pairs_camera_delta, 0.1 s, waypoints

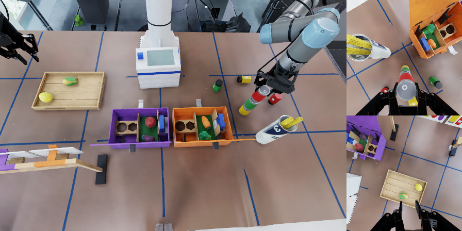R -558 -217 625, -5 43 90, -92 33 -21, 40. L 408 -109 731, -5 43 90, -89 -43 16, 53. Camera 793, 5 -43 -90

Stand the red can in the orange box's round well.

R: position x=+0 y=+0 z=+0 rotation rx=+0.5 ry=-0.2 rz=-0.7 | L: position x=-14 y=-14 z=-41 rotation rx=-0.4 ry=-0.1 rz=-0.3 grip=-40
